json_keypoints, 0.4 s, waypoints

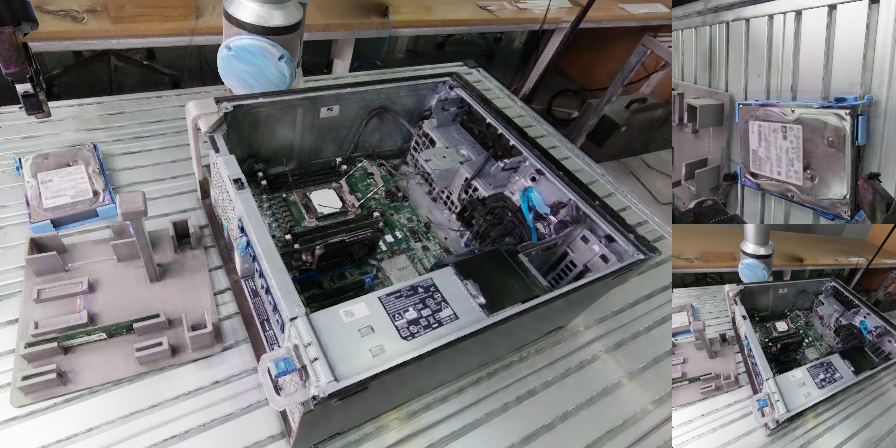R 107 -388 93, 61 5 -79, -79 -7 -61, 81. Camera 723 -266 494, -55 38 -74, 42 89 16
{"arm": {"points": [34.1, -393.7, 188.4, 146.9, -384.2, 124.2, 67.4, -390.9, 62.7]}}

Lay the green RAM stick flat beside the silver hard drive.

{"arm": {"points": [240.0, -371.1, 236.4, 290.6, -373.0, 125.4, 247.3, -370.8, 114.6]}}
